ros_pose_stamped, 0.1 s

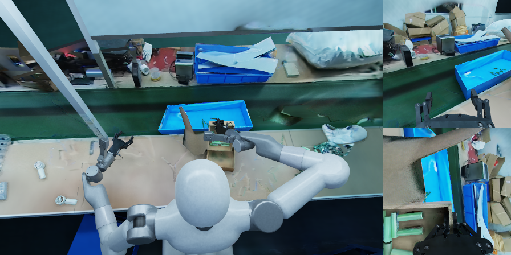R 505 -119 229, 73 40 -55, 61 -4 79, 5. L 482 369 194, 86 -49 -12, -49 -87 6, 70. Camera -104 49 1332, 48 -3 -88, -6 -100 0
right_pose: {position: {x: 0.5055, y: -0.1194, z: 0.2292}, orientation: {x: 0.571, y: 0.670, z: 0.442, w: 0.171}}
right_gripper: {position: 0.0052}
left_pose: {position: {x: 0.4824, y: 0.3694, z: 0.1944}, orientation: {x: 0.730, y: -0.170, z: 0.634, w: 0.189}}
left_gripper: {position: 0.0704}

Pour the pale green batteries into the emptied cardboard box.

right_pose: {position: {x: 0.5079, y: -0.1261, z: 0.2336}, orientation: {x: 0.560, y: 0.669, z: 0.452, w: 0.188}}
right_gripper: {position: 0.0000}
left_pose: {position: {x: 0.4824, y: 0.3695, z: 0.1945}, orientation: {x: 0.729, y: -0.170, z: 0.635, w: 0.190}}
